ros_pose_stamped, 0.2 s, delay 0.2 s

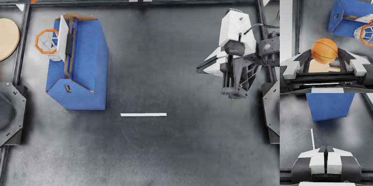R 56 -136 240, 12 67 -73, 98 -18 0, 0. L 257 282 281, 4 -27 -96, -99 -16 1, 63. Camera -173 -7 781, 30 2 -95, 0 -100 -2
right_pose: {position: {x: 0.0557, y: -0.1363, z: 0.2398}, orientation: {x: -0.716, y: -0.595, z: -0.280, w: 0.233}}
right_gripper: {position: 0.0000}
left_pose: {position: {x: 0.2573, y: 0.2817, z: 0.2808}, orientation: {x: 0.754, y: -0.643, z: 0.101, w: 0.090}}
left_gripper: {position: 0.0633}

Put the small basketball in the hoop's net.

right_pose: {position: {x: 0.0557, y: -0.1364, z: 0.2399}, orientation: {x: -0.717, y: -0.595, z: -0.280, w: 0.233}}
left_pose: {position: {x: 0.2007, y: 0.2536, z: 0.3227}, orientation: {x: 0.698, y: -0.704, z: 0.093, w: 0.093}}
left_gripper: {position: 0.0525}
